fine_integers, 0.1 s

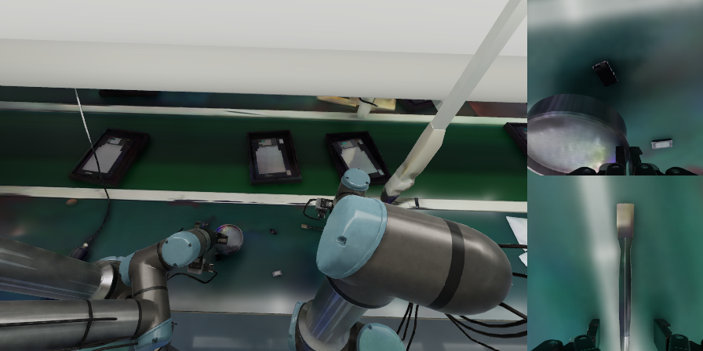R 405 -294 10, 0 -1 -100, 98 -18 0, 53. L 341 132 78, 55 -7 -83, 14 99 0, 7. Camera -84 -26 935, 62 0 -78, 2 -100 2
40484,-29416,1043,24115,20087,-78,5265,34116,13199,7808,1755,25491,-491,682

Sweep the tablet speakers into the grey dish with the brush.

40153,-29212,1252,24194,19989,-76,1210,34109,13195,7803,1745,25497,-491,0
